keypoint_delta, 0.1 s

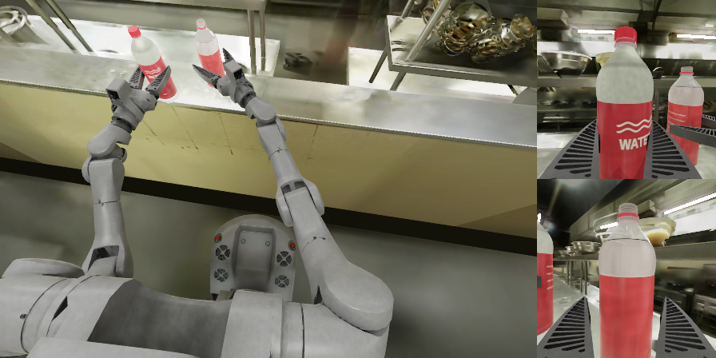R -218 617 741, -62 -2 78, 78 -1 62, 118. L -389 589 663, 23 1 97, 97 -1 -23, 81. Base. Camera 747, 0 92 39, 100 0 0

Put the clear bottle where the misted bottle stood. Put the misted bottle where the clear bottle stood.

R501494498497499496503498502 L500500500461501509539500491 B500500500
